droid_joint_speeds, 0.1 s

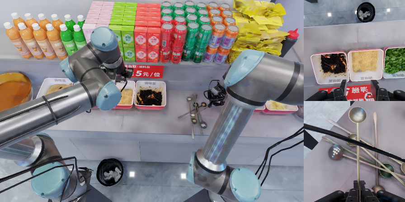R joints 67 -62 113 -126 -82 32, 502 -373 77, -18 23 -96, 82 57 -2, 5. L joints 40 -104 115 -113 -76 -43, 431 145 393, 32 0 -95, 8 100 2, 47. Camera -132 1 1052, 56 -1 -83, 2 -100 3

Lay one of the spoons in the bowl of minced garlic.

[-0.04, -0.09, -0.03, 0.12, -0.02, 0.19, 1.00, -0.03, 0.10, 0.00, -0.09, -0.05, -0.01, 0.78]
